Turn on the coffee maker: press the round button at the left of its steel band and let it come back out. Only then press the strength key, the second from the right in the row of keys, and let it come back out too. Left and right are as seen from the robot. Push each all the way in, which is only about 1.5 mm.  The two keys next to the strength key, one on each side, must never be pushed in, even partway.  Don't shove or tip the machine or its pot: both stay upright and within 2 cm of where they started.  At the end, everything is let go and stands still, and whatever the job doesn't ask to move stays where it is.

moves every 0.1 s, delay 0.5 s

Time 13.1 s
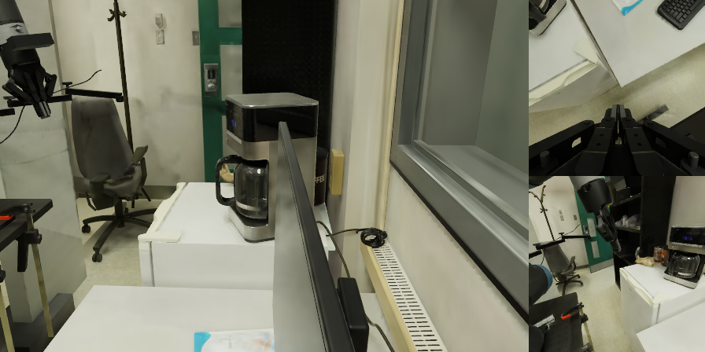C518 R374545504533594490451508413001

R569504507495491487499
R569507511495490487499
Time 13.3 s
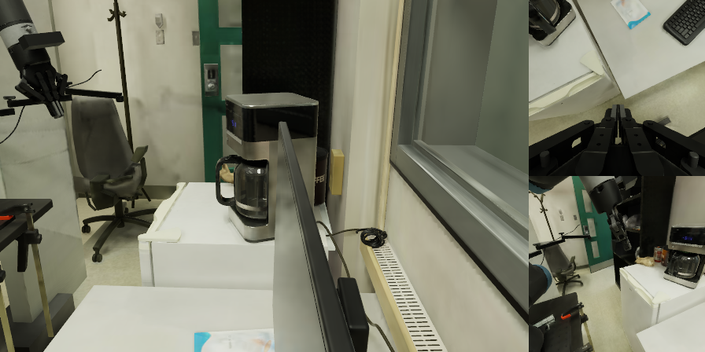C518 R384545503539592489455509411001

R568509515495490486499
R566511518495490486499
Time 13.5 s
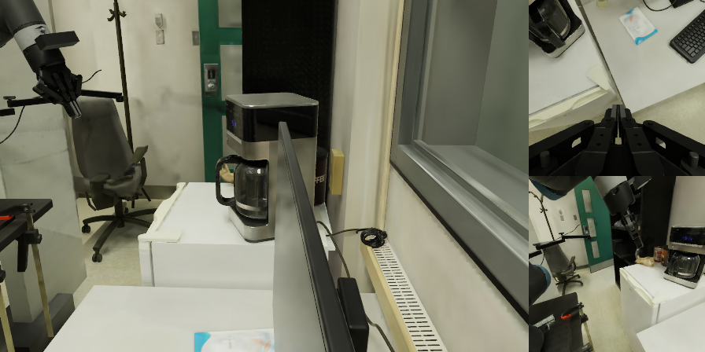C518 R395545502546588489460509409001

R562514522495490485499
R557516525495490486499
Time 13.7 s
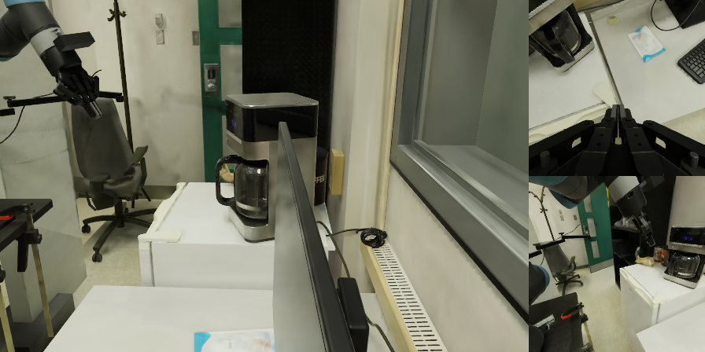C518 R408546503553584489466509407001

R551518527495491486499
R546519529496491487499
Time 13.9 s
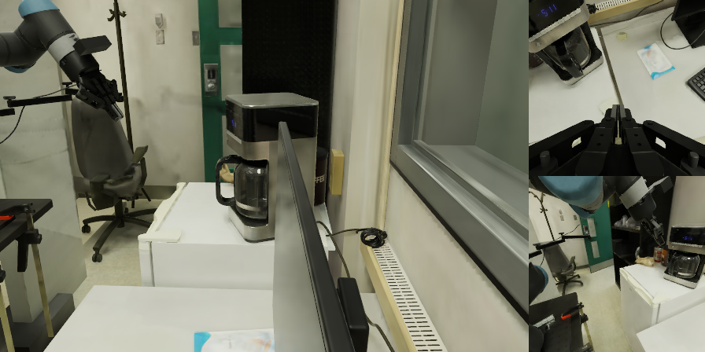C518 R417547504559580489471509405001

R540521530496492487499
R534521531497492488499
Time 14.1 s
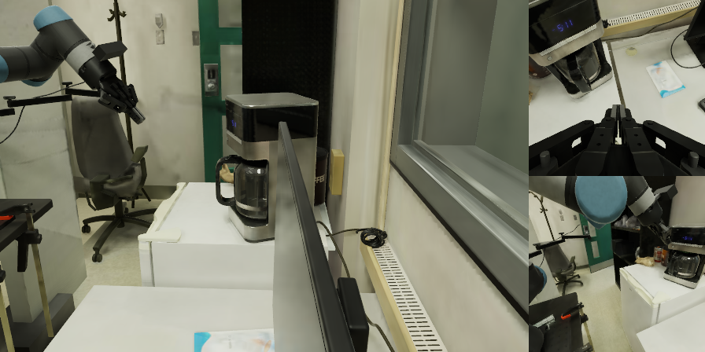C518 R431550508568573491479508403001

R528521530497493488499
R522519528497493490499
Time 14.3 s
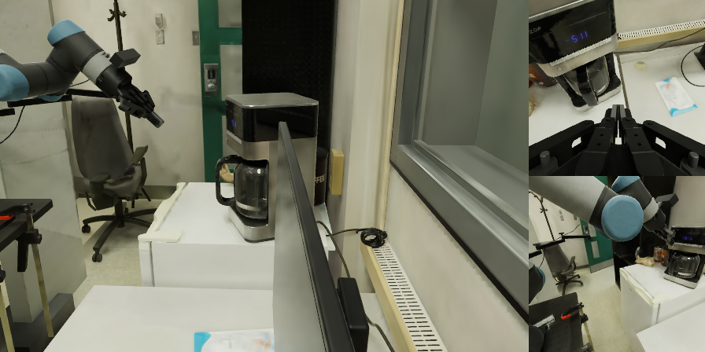C518 R438552512573568493484507402001

R518518526497494491499
R513516523498495492499
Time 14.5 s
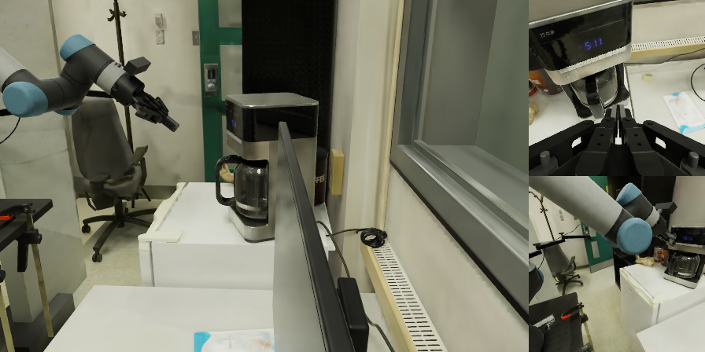C518 R446556517579561495489505401001

R510514519499496493499
R506510514499497495499
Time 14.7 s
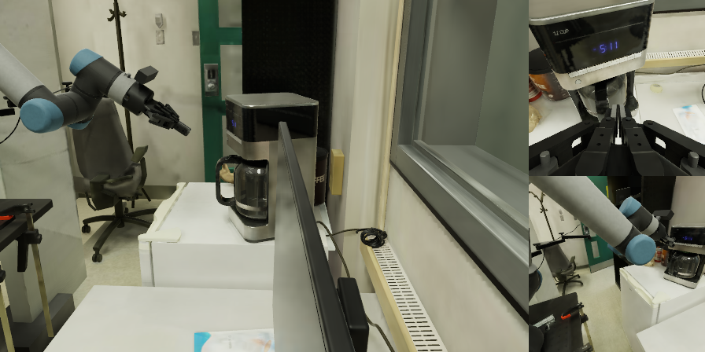C518 R452560522583555497494504400001

R504506509499498497499
R502502505
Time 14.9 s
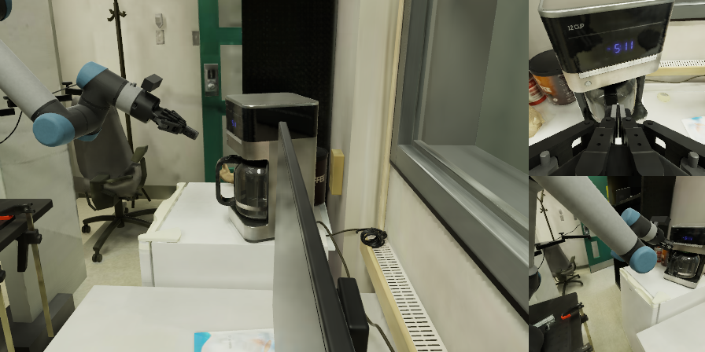C518 R456563526587550500499502400001

R501500503
R501499502
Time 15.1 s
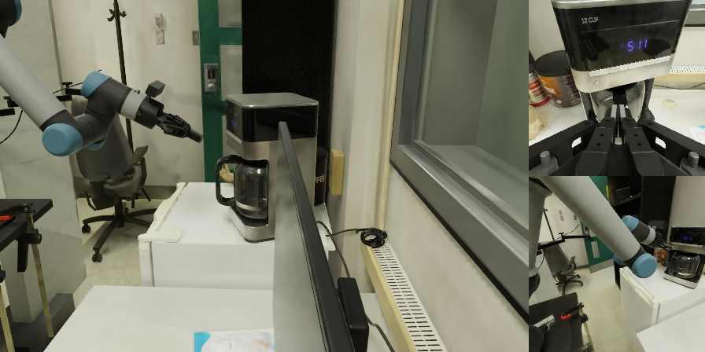C518 R458567531590545502502501400001

R501500502
R501500502
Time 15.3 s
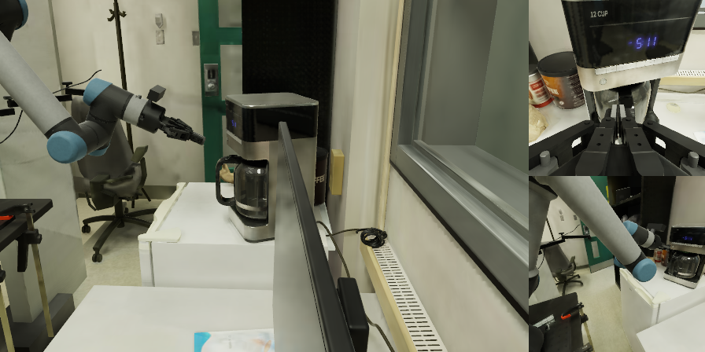C518 R459568532590543503503501400001

hold
hold
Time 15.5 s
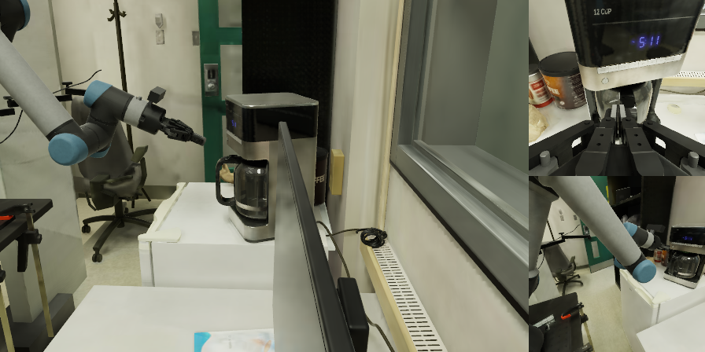C518 R459568533590542503504500400001

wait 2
R512501502500501500499
R534505507500504500499
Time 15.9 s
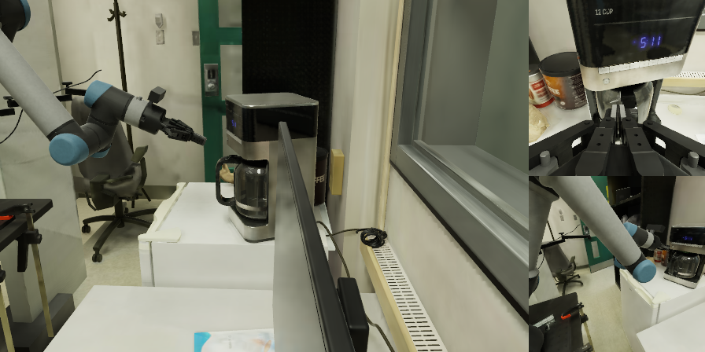C518 R459568533591542503504500400001

R543507509500505500499
R528506507500503500499
R508503502
hold
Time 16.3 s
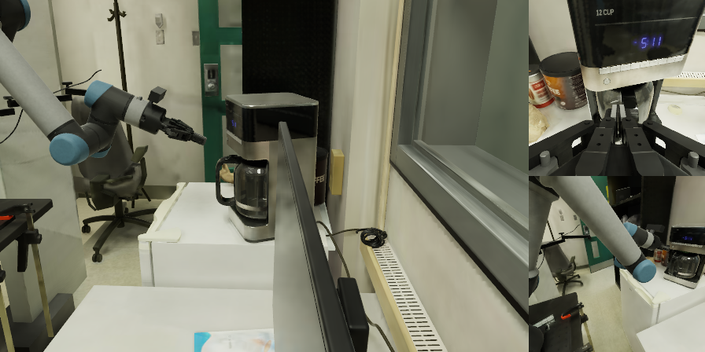C518 R460568533591542503504500400001

hold
hold
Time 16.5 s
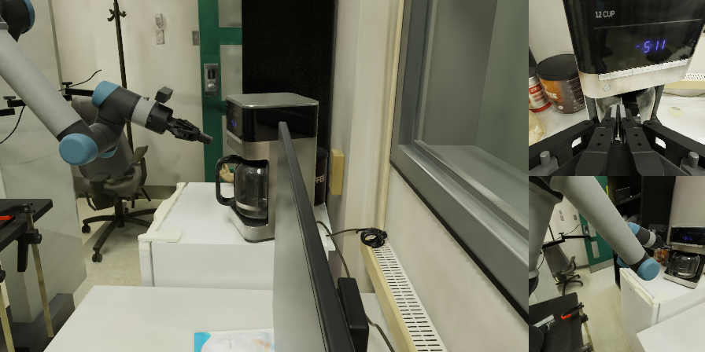C518 R469569535591542500500500400001

R501500500
R502500500
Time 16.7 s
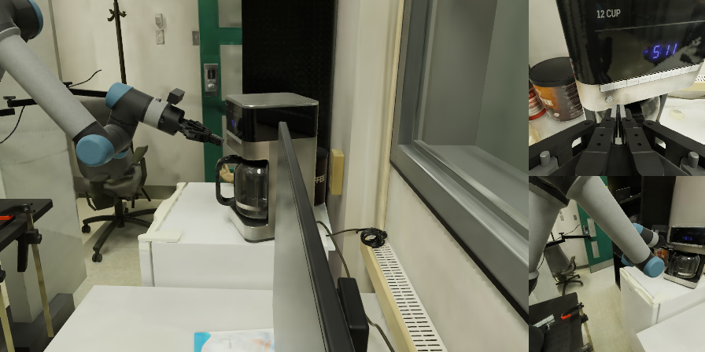C518 R471570536591542500500500400001

R502500501
hold
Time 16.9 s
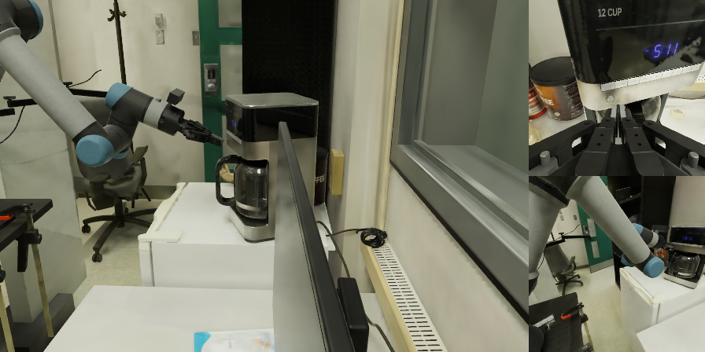C518 R471570536591542500500500400001

R502501501
R503501501
R503501501
R503500502
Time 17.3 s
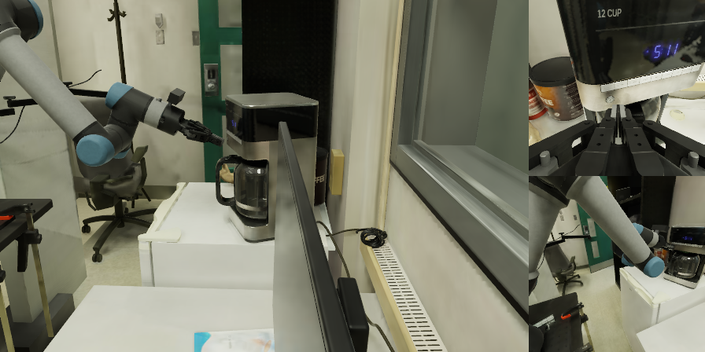C518 R471570536591542500500500400001

R503500502
R502500502
R501501501
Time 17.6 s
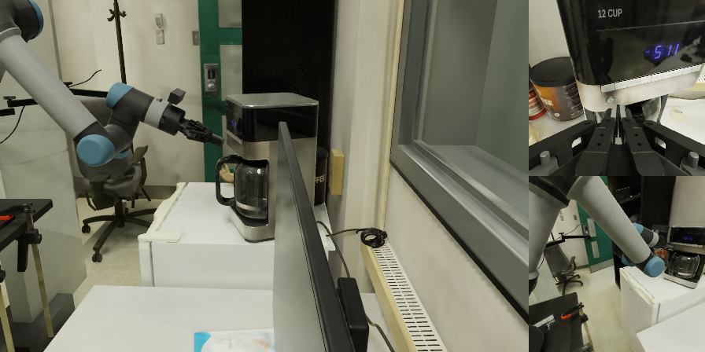C518 R472570536591542500500500400001

R502501501
R502501501
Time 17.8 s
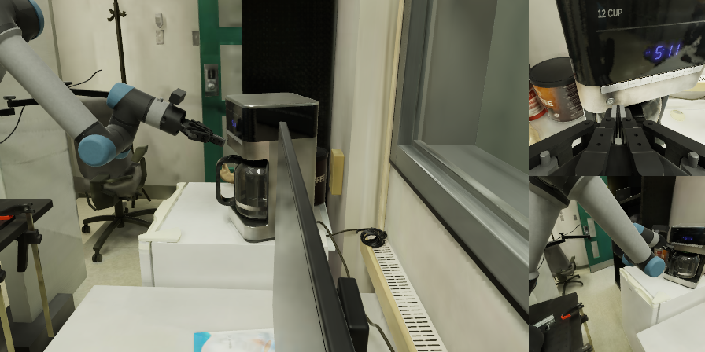C518 R472570536591542500500500400001

hold
hold
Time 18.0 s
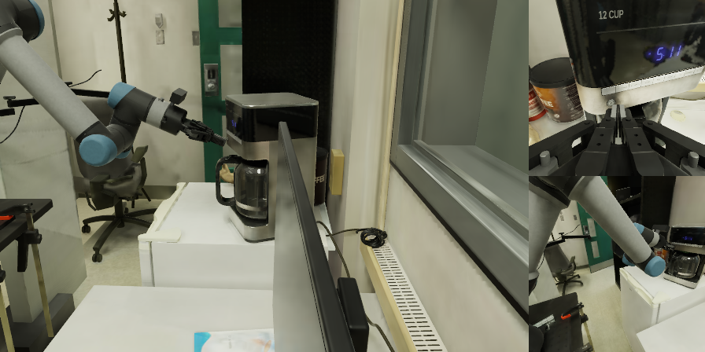C518 R473570536591542500500500400001

hold
R498501500
R495501499
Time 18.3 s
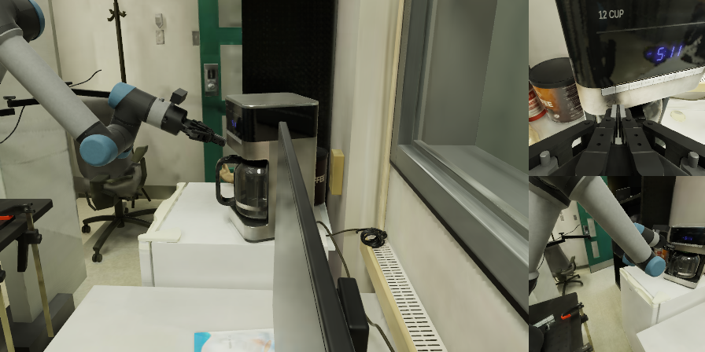C518 R473570536591542500500500400001

R491497497
R490491496
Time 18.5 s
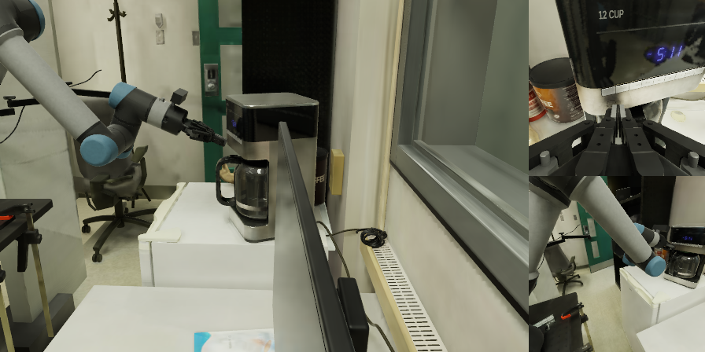C518 R473570536591542500500500400001

R491484495
R493480495
R496485496
R498491498
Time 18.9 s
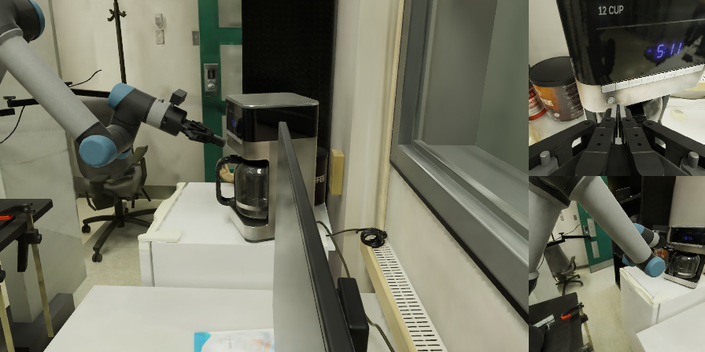C518 R472570536591542500500500400001

R499497499
R499498499
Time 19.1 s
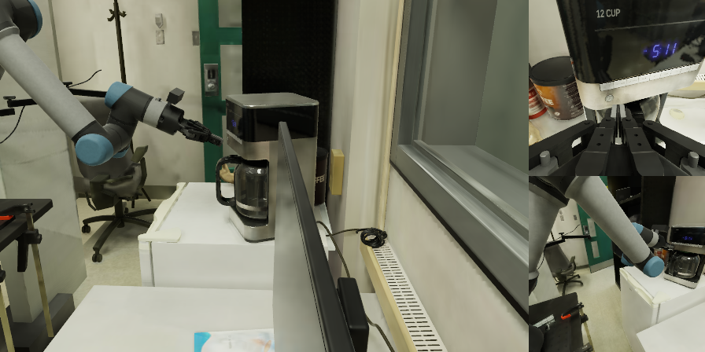C518 R470568535591542500500500400001

R499498499
R499497499
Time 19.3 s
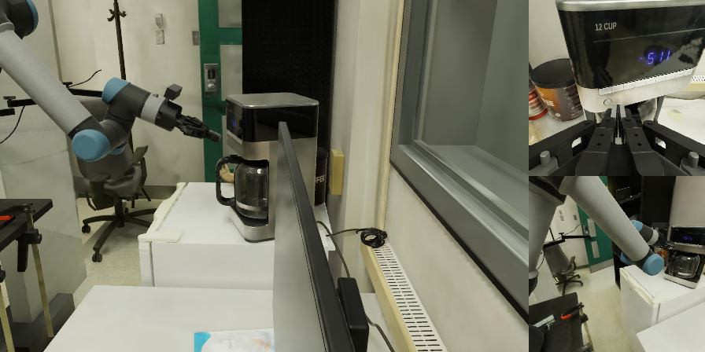C518 R469566535591542500500500400001

R500498499
hold
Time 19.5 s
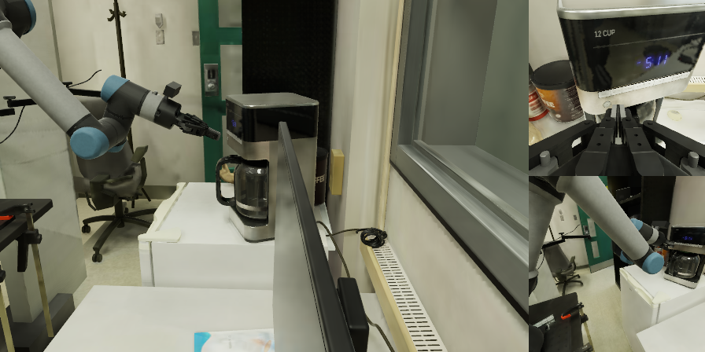C518 R469565535591542500500500400001

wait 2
R513500476
R535499429
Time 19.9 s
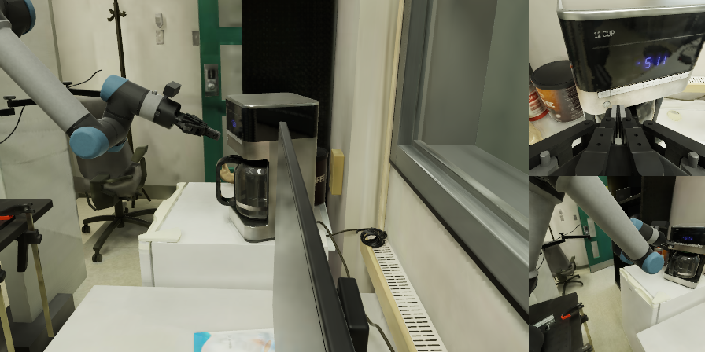C518 R469565534591542500500500400001

R542499407
R527500435
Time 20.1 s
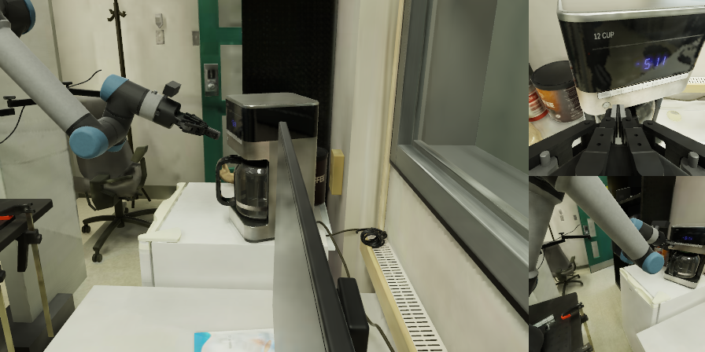C518 R469565534591542500500500400001

R508502479
R501503500
R501503501
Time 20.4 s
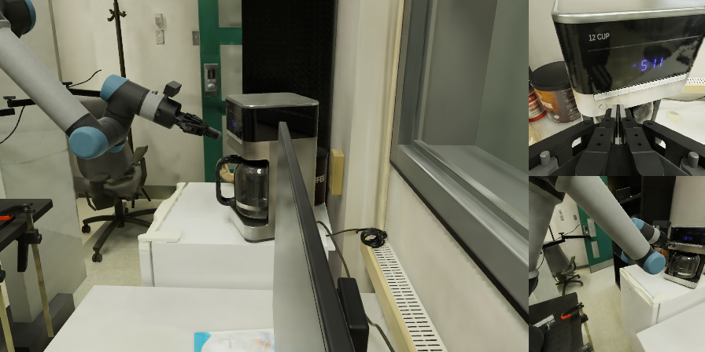C518 R471564530591542500500500400001

R501502501
hold
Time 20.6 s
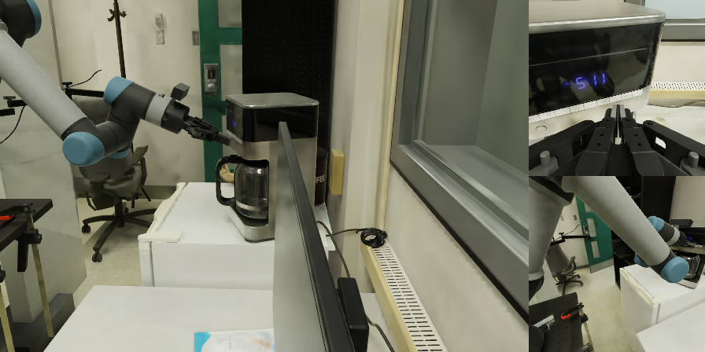C518 R479564512591542500500500400001

hold
hold
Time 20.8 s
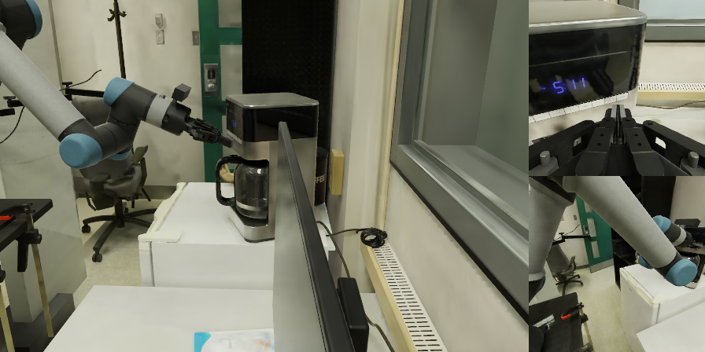C518 R480564510591542500500500400001

hold
hold
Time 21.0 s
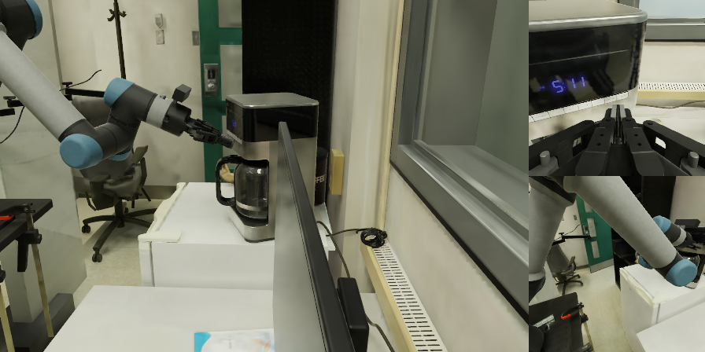C518 R480564510591542500500500400001

R502500501
R502500501
R503500501
R502500501
R503500501
hold
R502500500
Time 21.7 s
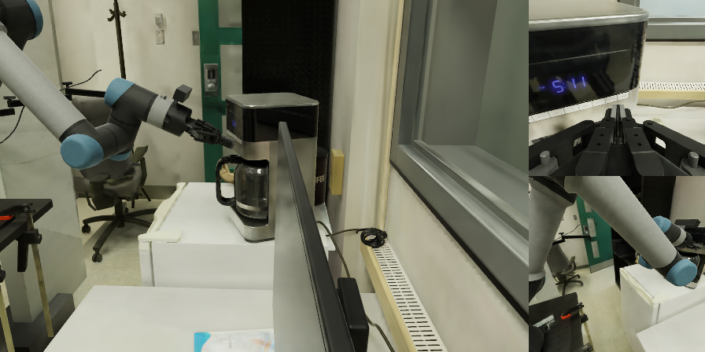C518 R480564510591542500500500400001

R502500501
R502500501
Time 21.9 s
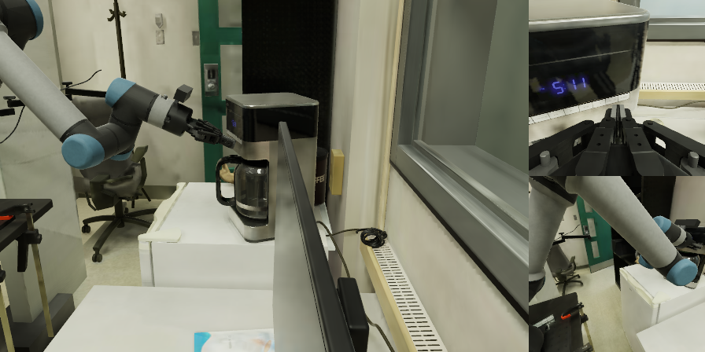C518 R481564510591542500500500400001

R502501501
R502501501
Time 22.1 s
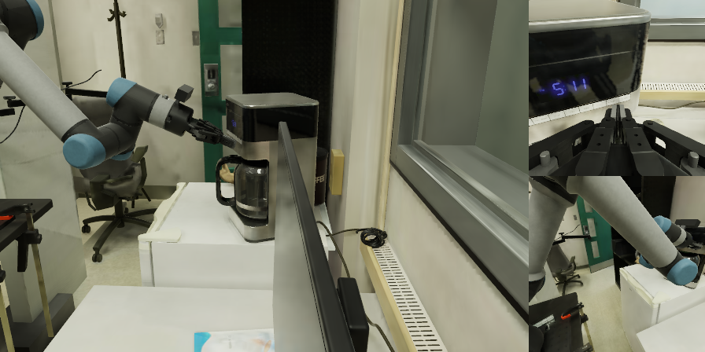C518 R481564510591542500500500400001

hold
hold
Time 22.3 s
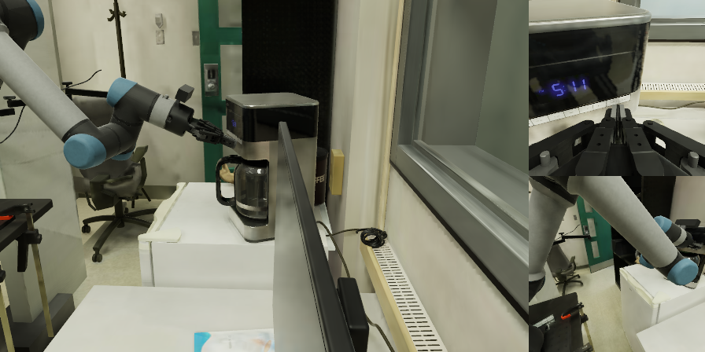C518 R482564510591542500500500400001

hold
hold
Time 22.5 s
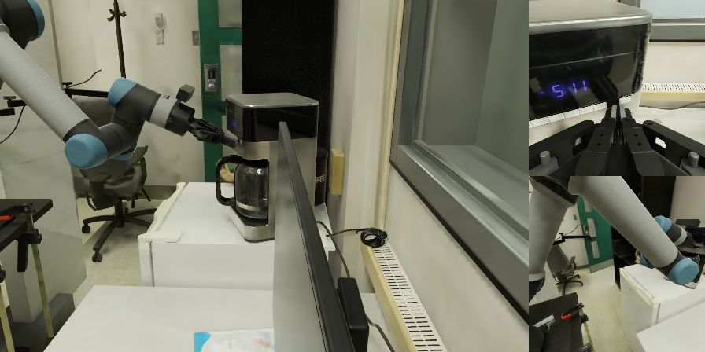C518 R482564510591542500500500400001

R498500500
R495500499
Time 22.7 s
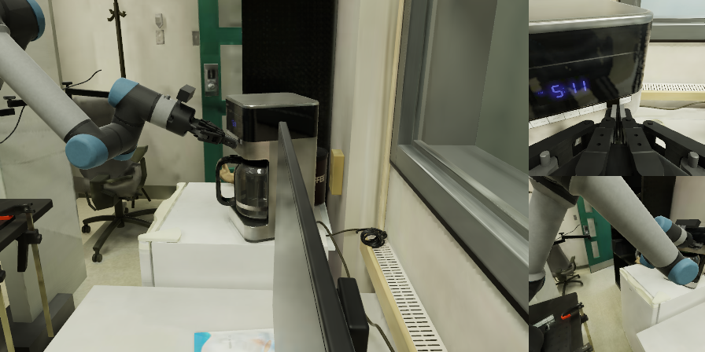C518 R482564510591542500500500400001

R490498497
R486495495
R485493494
R485492494500500500540
R485490494500500500540
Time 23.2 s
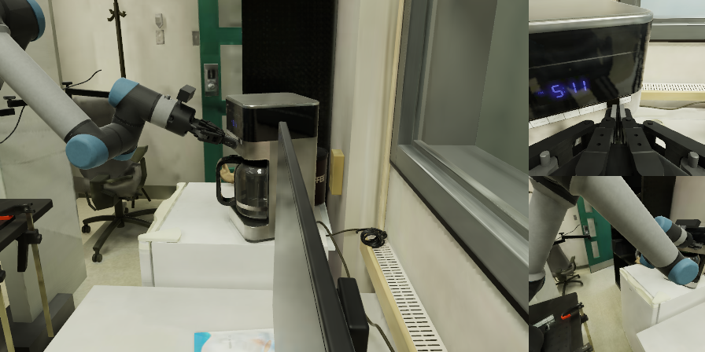C518 R482564510591542500500500400001

R484488493500500500540
R485488493500500499540
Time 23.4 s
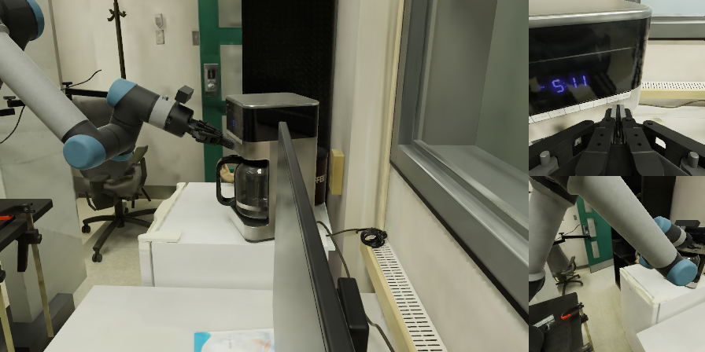C518 R480565510590543500500500400001

R485489493500500499540
R485489493499500499540
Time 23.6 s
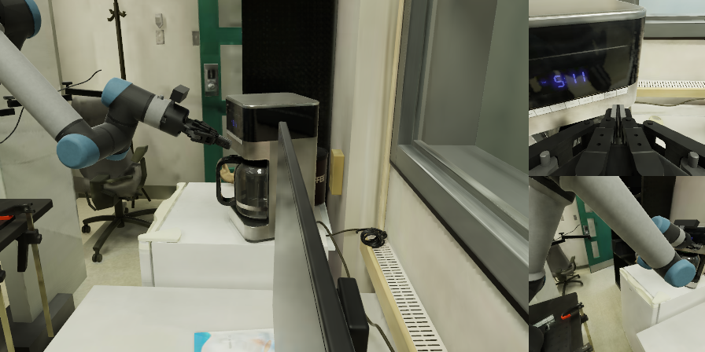C518 R477564509590543500500500400003

R489491495499500499535
R482480493499500499523
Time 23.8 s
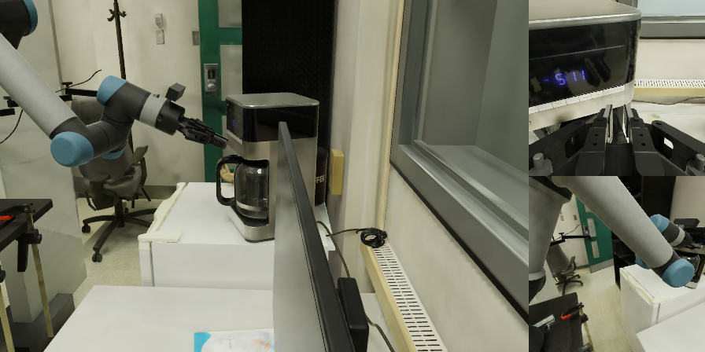C518 R475563508590543500500501400021

R474469490500500500512
R473459489
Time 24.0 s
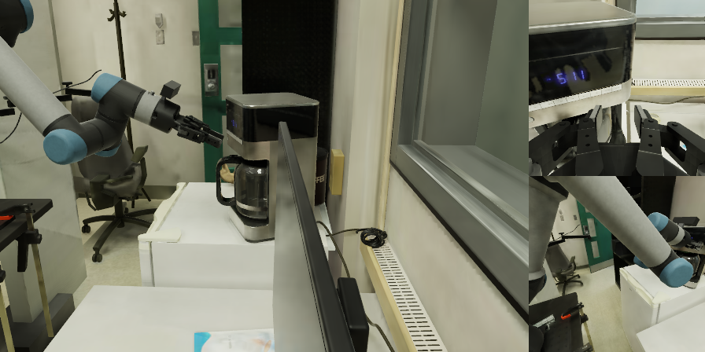C518 R472561507590543500500501400050

R480460491
R490475496
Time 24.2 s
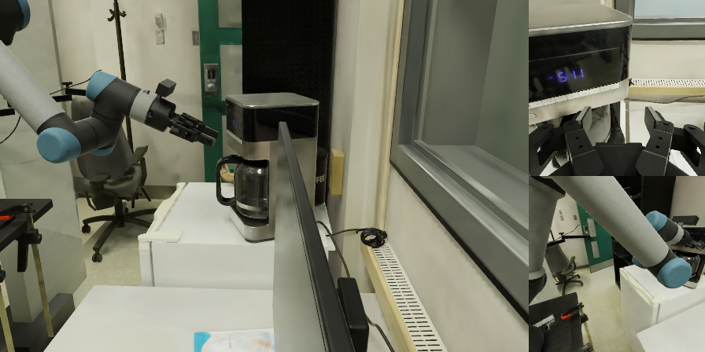C518 R470560507590543500500500400067

R494487497
R499498499
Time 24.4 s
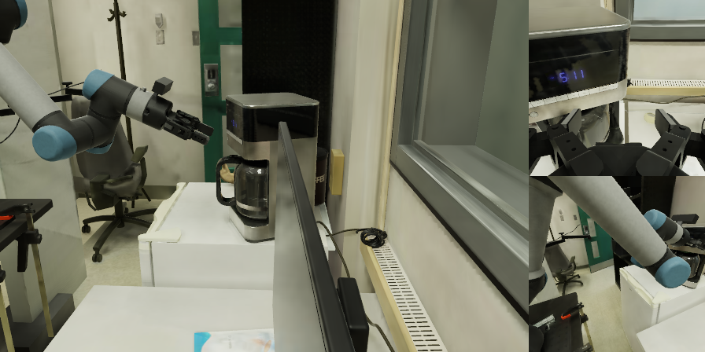C518 R468558506590543500500500400085

R499498499
R499498499
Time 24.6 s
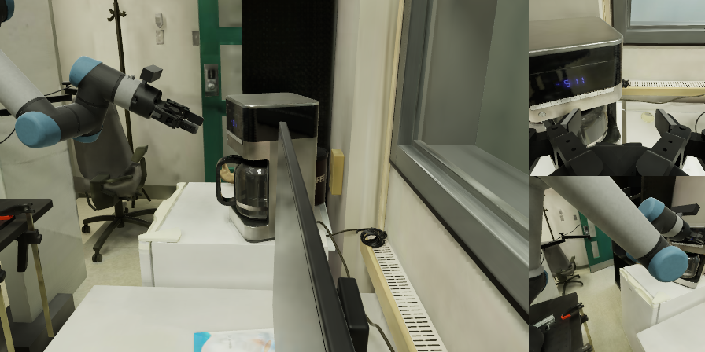C518 R463549504590543500500500400085

R499498499
R499498499
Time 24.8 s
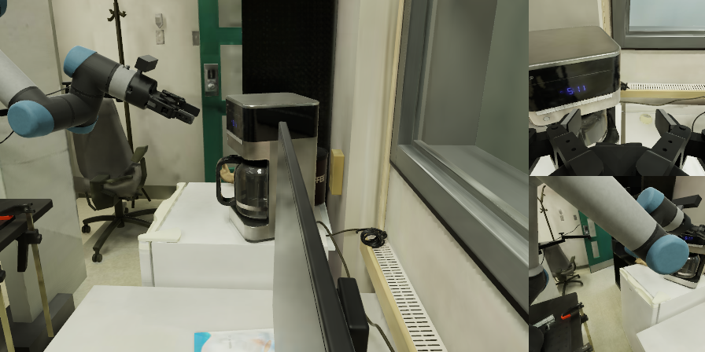C518 R462547503590543500500500400085

hold
hold
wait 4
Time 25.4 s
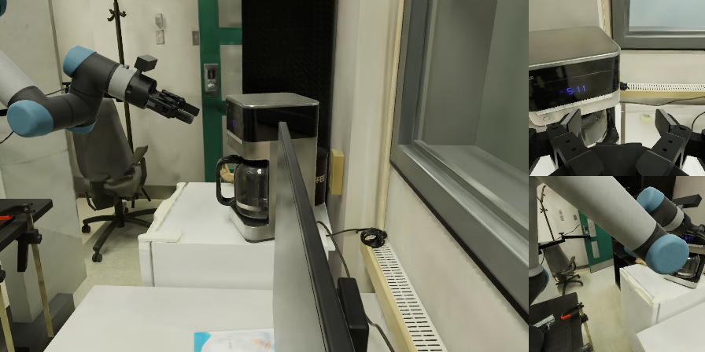C518 R461546503590543500500500400085

hold
hold
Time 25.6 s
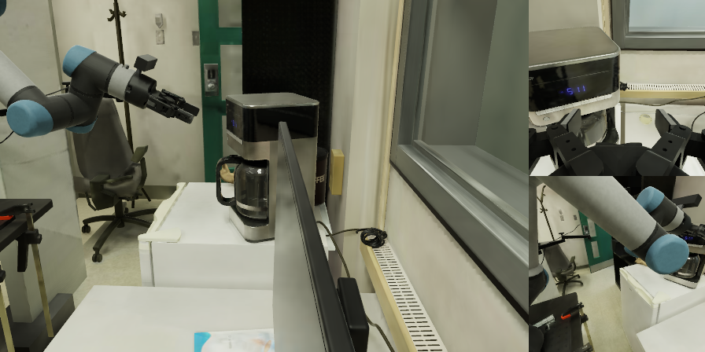C518 R461546503590543500500500400085

hold
hold
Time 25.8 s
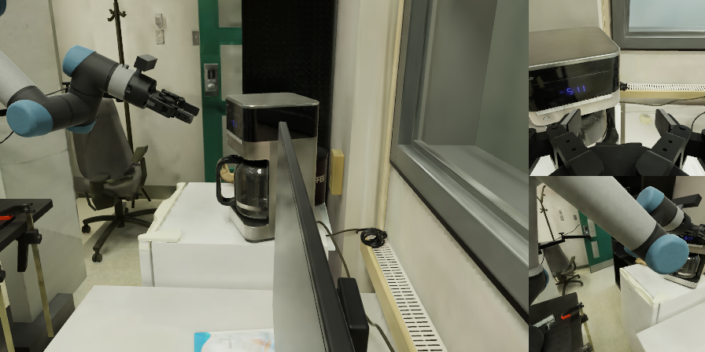C518 R461546503590543500500500400085

hold
hold
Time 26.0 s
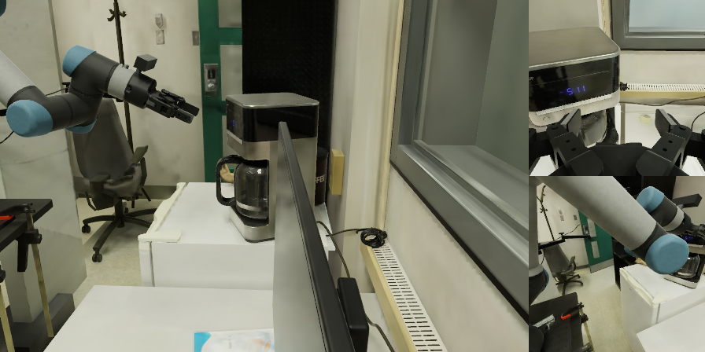C518 R461546503590543500500500400085

hold
hold
